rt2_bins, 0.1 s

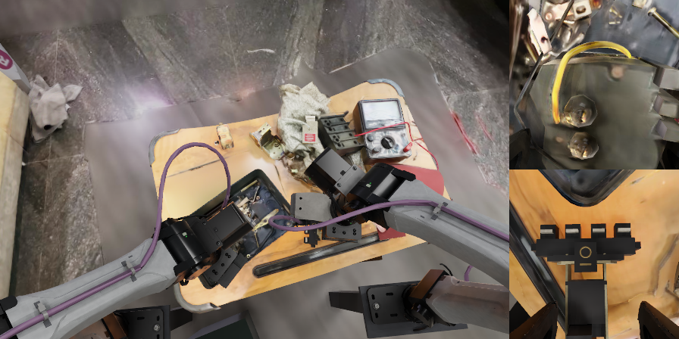R 180 -152 71, 4 6 -100, 98 -17 3, 53. L 140 97 48, 11 -9 -99, -69 -72 -1, 89. Camera 53 21 798, 33 -3 -95, -9 -100 0

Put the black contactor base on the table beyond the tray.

0 128 126 136 129 127 128 100 128 128 126 128 128 128 0
